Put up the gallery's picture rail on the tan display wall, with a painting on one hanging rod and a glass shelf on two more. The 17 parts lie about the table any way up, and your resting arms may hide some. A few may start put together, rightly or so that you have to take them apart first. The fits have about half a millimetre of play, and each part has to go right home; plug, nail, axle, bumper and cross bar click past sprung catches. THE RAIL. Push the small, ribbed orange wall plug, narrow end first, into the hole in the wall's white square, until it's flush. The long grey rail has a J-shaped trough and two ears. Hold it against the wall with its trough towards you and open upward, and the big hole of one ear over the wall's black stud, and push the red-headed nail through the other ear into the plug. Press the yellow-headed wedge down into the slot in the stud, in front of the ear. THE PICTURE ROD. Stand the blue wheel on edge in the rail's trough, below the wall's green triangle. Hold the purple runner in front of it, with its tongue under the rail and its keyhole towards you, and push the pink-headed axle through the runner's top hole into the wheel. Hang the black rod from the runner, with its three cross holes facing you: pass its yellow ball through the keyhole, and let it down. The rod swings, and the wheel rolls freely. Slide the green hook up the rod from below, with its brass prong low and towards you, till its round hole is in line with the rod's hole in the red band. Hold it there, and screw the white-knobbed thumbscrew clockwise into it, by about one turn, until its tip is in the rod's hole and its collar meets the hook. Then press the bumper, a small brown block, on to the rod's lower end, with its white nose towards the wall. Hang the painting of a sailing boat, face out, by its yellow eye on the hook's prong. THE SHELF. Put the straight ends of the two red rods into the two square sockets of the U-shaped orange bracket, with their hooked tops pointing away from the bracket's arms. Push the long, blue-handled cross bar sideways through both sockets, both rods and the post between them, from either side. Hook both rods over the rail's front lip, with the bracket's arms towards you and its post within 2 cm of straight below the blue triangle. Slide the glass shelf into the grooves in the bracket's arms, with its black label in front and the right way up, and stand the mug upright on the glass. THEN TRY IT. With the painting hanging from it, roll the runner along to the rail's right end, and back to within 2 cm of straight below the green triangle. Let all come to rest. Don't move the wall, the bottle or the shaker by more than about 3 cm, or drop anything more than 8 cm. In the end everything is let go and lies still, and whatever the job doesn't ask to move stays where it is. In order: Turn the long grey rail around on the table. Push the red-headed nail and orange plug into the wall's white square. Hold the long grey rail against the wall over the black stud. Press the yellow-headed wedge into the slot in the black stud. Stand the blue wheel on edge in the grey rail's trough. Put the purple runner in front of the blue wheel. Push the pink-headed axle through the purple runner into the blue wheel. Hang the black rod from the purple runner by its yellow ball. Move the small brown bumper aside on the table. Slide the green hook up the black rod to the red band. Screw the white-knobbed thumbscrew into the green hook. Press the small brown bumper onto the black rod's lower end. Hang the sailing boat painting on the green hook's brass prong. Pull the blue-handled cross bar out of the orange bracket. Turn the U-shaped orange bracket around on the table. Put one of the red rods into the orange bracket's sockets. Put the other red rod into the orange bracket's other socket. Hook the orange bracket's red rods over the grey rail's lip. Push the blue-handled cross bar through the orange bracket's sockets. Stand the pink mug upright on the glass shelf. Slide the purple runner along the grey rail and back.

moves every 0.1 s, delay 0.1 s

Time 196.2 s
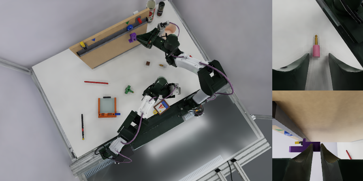C583 R504681350416499555499600500014 L570734275592540496497498400040

L504498508502496500500
L504498508501497500500
L503498507501497501500
L503499507501497501500
L502498506501497501500
